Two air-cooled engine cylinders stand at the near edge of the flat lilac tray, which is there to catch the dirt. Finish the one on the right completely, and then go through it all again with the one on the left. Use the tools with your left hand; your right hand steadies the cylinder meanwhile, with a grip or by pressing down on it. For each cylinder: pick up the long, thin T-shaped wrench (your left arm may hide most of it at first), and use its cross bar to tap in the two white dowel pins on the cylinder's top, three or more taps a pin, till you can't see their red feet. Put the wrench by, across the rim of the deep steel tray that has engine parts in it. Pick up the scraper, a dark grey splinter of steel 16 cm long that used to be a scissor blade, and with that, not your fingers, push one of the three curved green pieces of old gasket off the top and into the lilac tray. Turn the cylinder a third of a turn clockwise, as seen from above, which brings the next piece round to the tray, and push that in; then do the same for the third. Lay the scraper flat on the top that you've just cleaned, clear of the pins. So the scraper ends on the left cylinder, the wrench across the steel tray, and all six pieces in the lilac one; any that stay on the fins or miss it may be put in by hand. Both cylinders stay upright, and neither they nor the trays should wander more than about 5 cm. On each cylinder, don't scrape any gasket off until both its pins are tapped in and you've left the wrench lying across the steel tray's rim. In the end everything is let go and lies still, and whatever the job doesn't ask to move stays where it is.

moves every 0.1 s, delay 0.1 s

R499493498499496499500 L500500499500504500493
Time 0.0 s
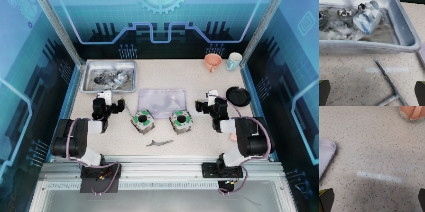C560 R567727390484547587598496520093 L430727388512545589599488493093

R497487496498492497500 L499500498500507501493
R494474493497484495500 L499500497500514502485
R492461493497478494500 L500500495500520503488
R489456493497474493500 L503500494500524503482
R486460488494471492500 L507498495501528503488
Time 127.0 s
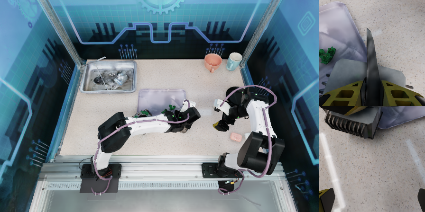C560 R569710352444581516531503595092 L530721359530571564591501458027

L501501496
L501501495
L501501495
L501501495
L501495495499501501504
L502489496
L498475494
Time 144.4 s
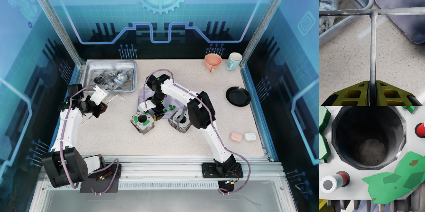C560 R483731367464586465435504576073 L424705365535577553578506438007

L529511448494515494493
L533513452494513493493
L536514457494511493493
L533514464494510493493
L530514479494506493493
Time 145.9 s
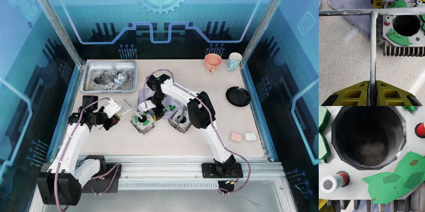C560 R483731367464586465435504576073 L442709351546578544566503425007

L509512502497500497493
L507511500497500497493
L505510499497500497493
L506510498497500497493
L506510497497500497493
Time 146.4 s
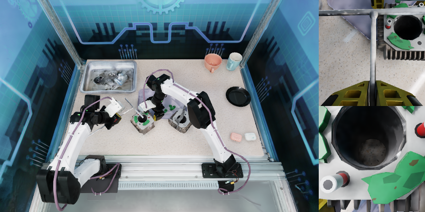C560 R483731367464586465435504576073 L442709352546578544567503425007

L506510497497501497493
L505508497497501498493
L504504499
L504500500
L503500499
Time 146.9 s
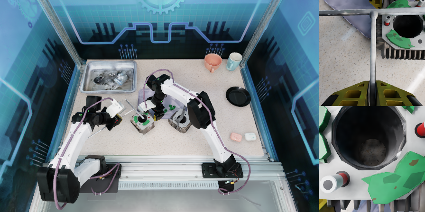C560 R483731367464586465435504576073 L443712351546578542567501426007

L502500499
L502500498
L502499499
L501499499
hold
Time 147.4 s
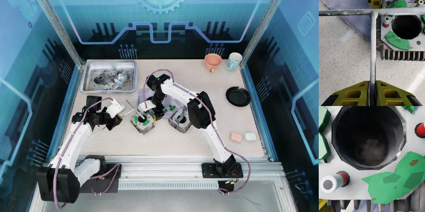C560 R483731367464586465435504576073 L444712351547578542566500425007

hold
hold
L502502501502500502493
L503504503504500504493
L502518503504500504493
L497531504504498504493
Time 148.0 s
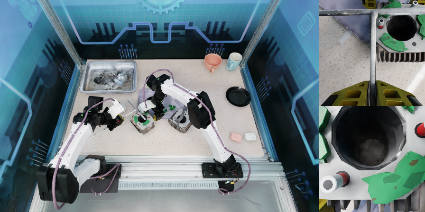C560 R483731367464586465435504576073 L446713351549577540564500423007

L493525506503496503493
L494512507504496503493
L493491505502496504493
L492476503500496504493
L492476503500496504493
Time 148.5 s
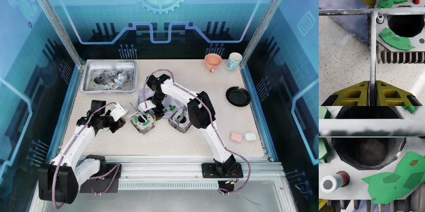C560 R483731367464586464435504576073 L447718351549577542564501423007

L493480503501497504493
L493507500500497504493
L492527498499497504493
L493528499500497504493
L493518502501497504493
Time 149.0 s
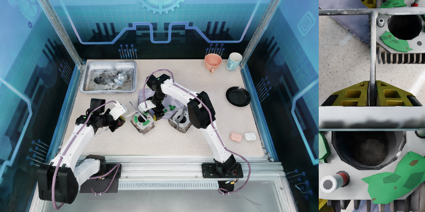C560 R483731367464586464435504576073 L447719351549576542564501423007

L493507504501497504493
L492491502500497504493
L492474502500497504493
L492475502500497504493
L493479503501497504493
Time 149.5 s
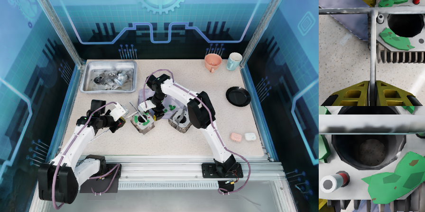C560 R483731367464586464435504576073 L447717352549576542564501423007

L493506499500497504493
L492526497499497504493
L492530499500497504493
L493521502501497504493
L493509505502497504493
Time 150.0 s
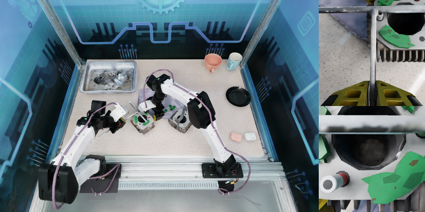C560 R483731367464586464435504576073 L447720351549576543564501423007

L492490502500497505493
L492472501500497505493
L492472501499497505493
L493478502501497504493
L493506499500498504493
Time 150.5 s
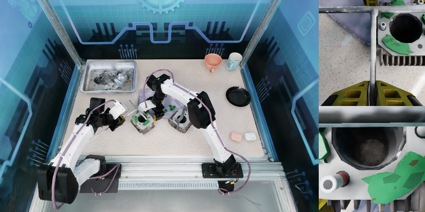C560 R483731367464586464435504576073 L447714353549576544565503424007

L493528496499498504493
L493536498499498504493
L494525501501498504493
L494511506502497504493
L492490502500497504493
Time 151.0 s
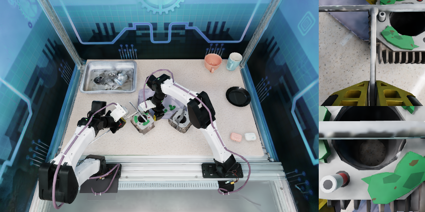C560 R483731367464586464435504576073 L447721352549575543564502424007

L492469500499497505493
L505469492499497505493
L518476486501497504493
L528491476500497503493
L515499481498494504493
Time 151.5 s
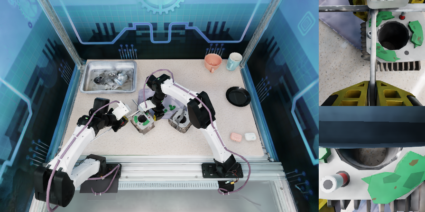C560 R483731367464586464435504576073 L453713349550575542561504421007

L512504485498491504493
L513505486498489505493
L522504482500490504493
L514500490502490503493
L500498504504488502493
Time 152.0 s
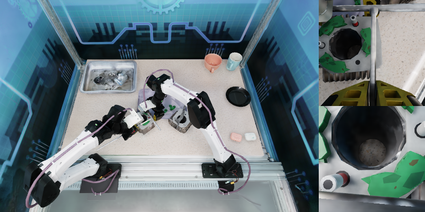C560 R483731367464586464435504576073 L467714336550579534556500417007

L490495514505487501493
L490495515506489501493
L492494513506492501493
L492509512506493501493
L493524512506494501493
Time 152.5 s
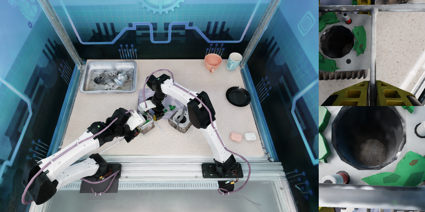C560 R483731367464586464435504576073 L467715336548580537562500421007

L494521510506495501493
L494511509505495501493
L493490507503495502493
L492474506502495503493
L492475505502496503493
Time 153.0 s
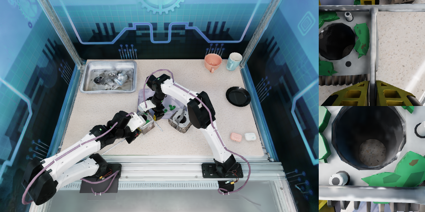C560 R483731367464586464435504576073 L467719338549577541563502422007

L493478506502496503493
L493503505502496503493
L492523504502496503493
L493524505502496502493
L494516506503497502493
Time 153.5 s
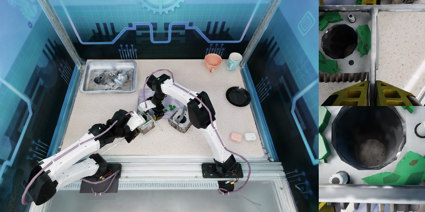C560 R483731367464586464435504576073 L466720338548578541563502423007

L495505506502497502493
L494488505501497503493
L493472505501497503493
L493472505502497503493
L494477506503497502493
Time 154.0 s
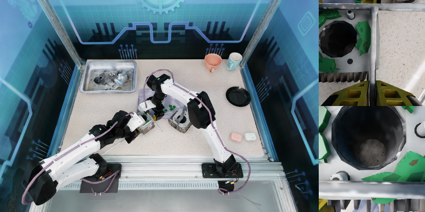C560 R483731367464586464435504576073 L467716338548577541563502423007

L493504504502497503493
L492524503501497503493
L493528504502497503493
L494519506503497502493
L496507508503497502493
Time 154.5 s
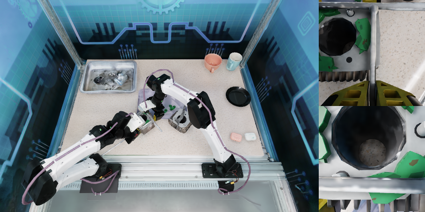C560 R483731367464586464435504576073 L467721338548577541563502423007

L494488505502497503493
L493470505501497503493
L493470504501497503493
L495475506502497502493
L493504504502497503493
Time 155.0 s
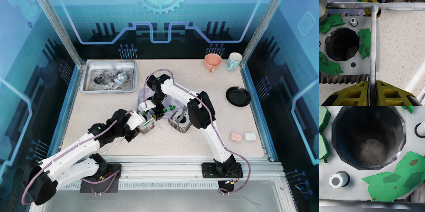C560 R483731367464586464435504576073 L467715339548577542563502423007

L491523503501497504493
L492532504502497503493
L495523506503497502493
L497510508504497501493
L494508505501497503493
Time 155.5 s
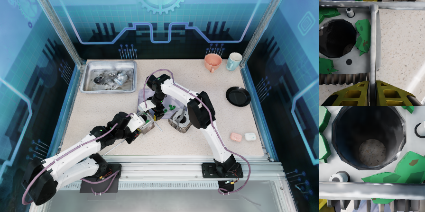C560 R483731367464586464435504576073 L467721338549577542563502423007

L493487504500497504493
L493467503500497504493
L493468504500497504493
L494475505502497503493
L492491503501497504493
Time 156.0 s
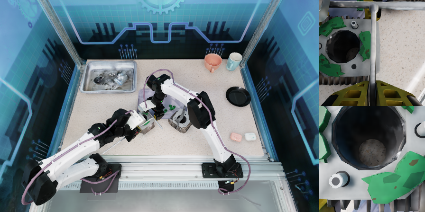C560 R483731367464586464435504576073 L468714339549576542563502423007

L490498501500497504493
L492495503501497503493
L494493505502497502493
L495492505503497502493
L497492506503498501493
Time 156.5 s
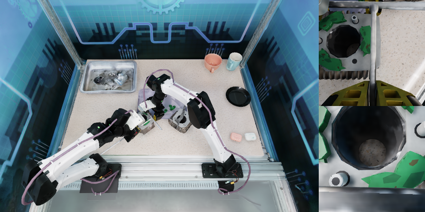C560 R483731367464586464435504576073 L465715338546579541564503423007

L498494504
L499497502
hold
hold
hold
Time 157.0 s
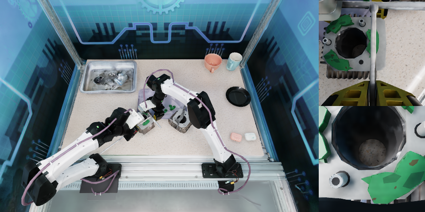C560 R483731367464586464435504576073 L465713339545578543565505425007

R500500500501500500521
R500500500501500500521
R501501500501500500518
R507505500501500496500
R509508499501499495500
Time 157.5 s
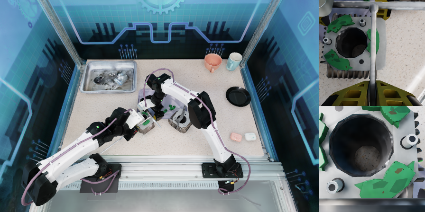C560 R480729367459584465436501576092 L465713339545578543565505425007

R509508499501499495500
R508507500501499495500
R507505501501499496500
R508500504501499496500
R510495506500499497500
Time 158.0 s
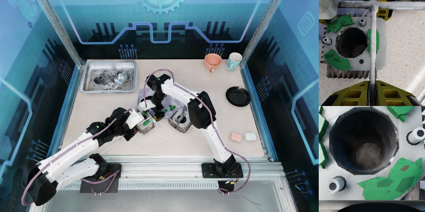C560 R482730367461585465436502576092 L465713339545578543565505425007

R513481509 L495499508500499499493
R515469512 L489498516
R515476510 L490498515
R518478504497499497500 L490499517500502499493
R520481498494500495500 L490501518499503499493
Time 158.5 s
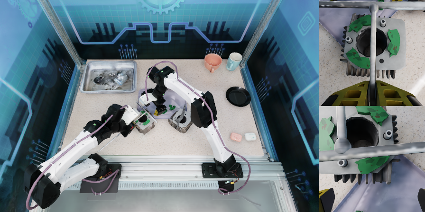C560 R484717373459586469436497577092 L460712345542577548570506429007

R520474497494500495500 L486501524498502499493
R527477495494505497500 L484499529499501499493
R536489489492510496500 L485498531499501498493
R539498485491513496500 L487499528500501497493
R532490491497516501500 L488499531500498496493
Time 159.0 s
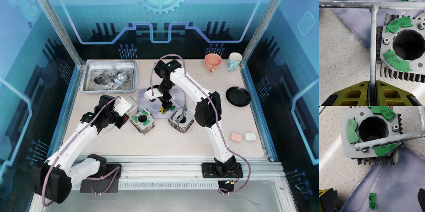C560 R496710369462586466441506581092 L449712357536579549576506435007

R525487496502518504500 L489498533501494496493
R520491498502518505500 L490497535501492495493
R520495500502519505500 L488496537502489495493
R521498501501520505500 L485497540502486495493
R519498501500518505500 L486498537501486495493
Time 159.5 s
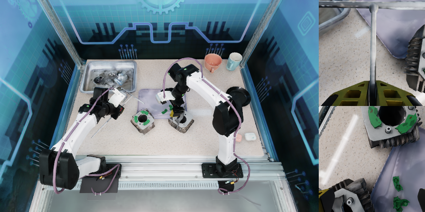C560 R509706363455586475460505591092 L442711368531578554583505445007

R522496502501518505500 L483498539501484496493
R525496501501519506500 L480498540501482496493
R525498499500518505500 L480499538501482497493
R527498500501517505500 L479500538501481497493
R529500501501516505500 L479501538501481497493
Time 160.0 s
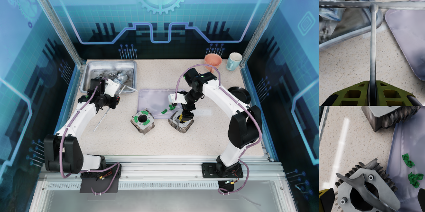C560 R522705359450585487481504598092 L435709381522577559593503462007

R533503500501516505500 L478501539501481497493
R535503499501515505500 L477501539501481497493
R535503499501514505500 L477501539501480498493
R534503499501512505500 L477501539501480498493
R535504499501512505500 L476502539501480498493
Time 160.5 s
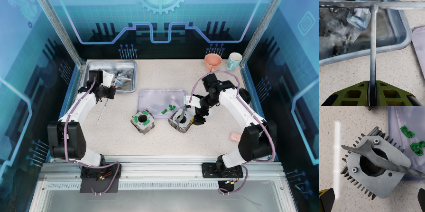C560 R540707356447585498504504600092 L428708394510577563598501483007

R536504498502510505500 L475503539501480498493
R536504497502509505500 L474504538501479498493
R536504496502509505500 L474505538501479498493
R536505493501508505500 L474506536500479497493
R536505491500508505500 L474507535500479497493
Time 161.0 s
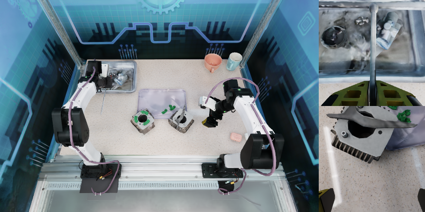C560 R558709355447584512523501597092 L421706409497575566600500505007

R530504490500506505500 L473512535499479498493
R524503489499504505500 L472517534497479498493
R517503489499502505500 L473522531496480498493
R507501491498500505500 L472529529495482498493
R499501493498498505500 L471534527495484498493
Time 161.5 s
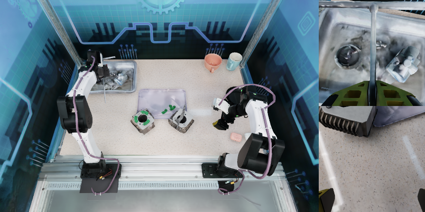C560 R571710353448583519534500594092 L413706424485573566597497525007

R494500494498497505500 L475534523495486499493
R494500495498498505500 L475537523495487499493
R494500495498499505500 L476538523495488499493
R494500495498499505500 L479536522496489499493
R495500496498499504500 L477539522496489499493
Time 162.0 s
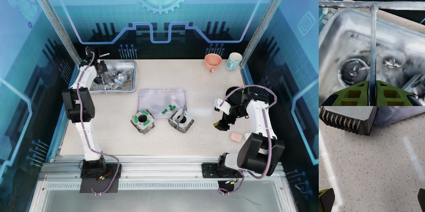C560 R570710353446582518532500595092 L405714436478574564593496537007

R497500498498499503500 L478539520495489499493
R499501499 L479538520495489499493
L484533510495491500493
L488535503495493500493
L491536500494494500493
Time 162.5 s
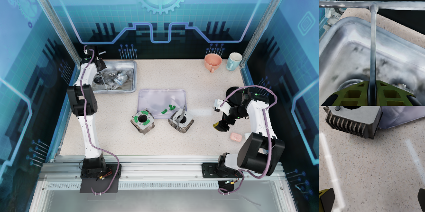C560 R569710352444581516531502595092 L399720444473574561589495545007

L492537502495495500493
L492535502495495500493
L493534498496495500493
L493529498497496500493
L494528498497496500493
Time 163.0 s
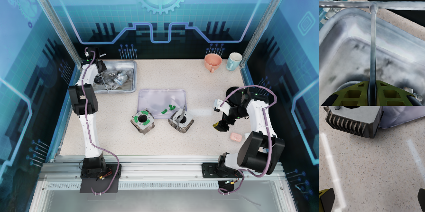C560 R569711352444581516531503595092 L398725445473576559589496546007

L495530498497496500493
L495533499497496500493
L495536499497496500493
L496536498497497500493
L496534497497497500493
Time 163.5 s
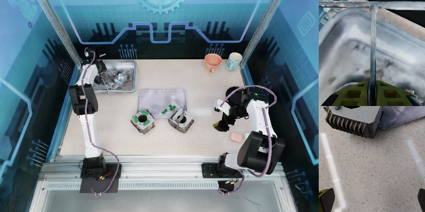C560 R569711352444581516531503595092 L398726446473575560588495546007

L496532496497497500493
L496529497497497500493
L496528497497497500493
L496527497497497500493
L496526496497497500493
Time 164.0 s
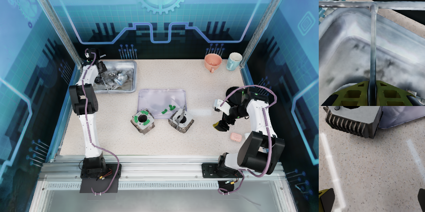C560 R569710352444581516531503595092 L398729446472575560588495547007

L497520496497497500493
L498509498
L498506499
L499506499
L499506499
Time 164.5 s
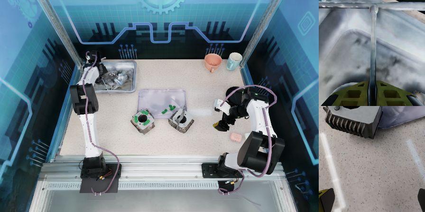C560 R569710352444581516531503595092 L397732445471576558587496549007

L499504499499499501514
L499503499499499501505
L500503499498500500533
L503500498498502499526
L504496498499502499516
L504493498
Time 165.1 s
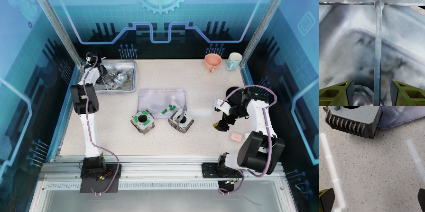C560 R569710352444581516531503595092 L396735445469576557586497551041

L504493498
L504494498
L504487497499502499506
L504481497499502499506
L505468495499502499512
L506453494500502499509
L511436487501502499505
